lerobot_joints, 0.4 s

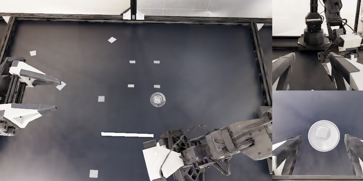R joints 15 5 41 0 20 0, -98 -93 46, -12 40 -91, 96 27 0, 57. L joints 0 -32 73 1 -46 -1, 3 135 264, 0 -100 8, -100 0 0, 47. Camera -196 -31 697, 44 1 -90, 3 -100 0
{"right_j1.pos": 14.9, "right_j2.pos": 4.5, "right_j3.pos": 41.0, "right_j4.pos": -0.1, "right_j5.pos": 19.7, "right_j6.pos": 0.0, "right_grip.pos": 98, "left_j1.pos": 0.2, "left_j2.pos": -32.1, "left_j3.pos": 73.0, "left_j4.pos": 0.7, "left_j5.pos": -45.5, "left_j6.pos": -0.5, "left_grip.pos": 81}

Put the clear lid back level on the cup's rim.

{"right_j1.pos": 7.1, "right_j2.pos": -0.6, "right_j3.pos": 41.3, "right_j4.pos": 0.3, "right_j5.pos": 23.9, "right_j6.pos": -0.2, "right_grip.pos": 100, "left_j1.pos": 0.2, "left_j2.pos": -32.1, "left_j3.pos": 73.0, "left_j4.pos": 0.7, "left_j5.pos": -45.5, "left_j6.pos": -0.5, "left_grip.pos": 82}
